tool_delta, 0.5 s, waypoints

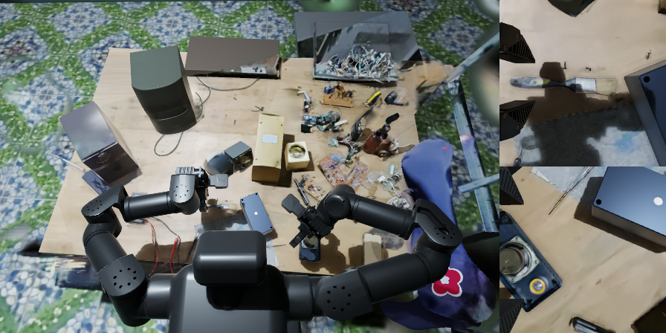R 201 1157 245, -4 100 3, 70 0 72, 108. L -190 1174 376, 0 100 0, 1 0 -100, 48. Camera 1244, 0 91 41, 100 1 0

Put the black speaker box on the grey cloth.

R614462506498497529500 L422484452500500500500
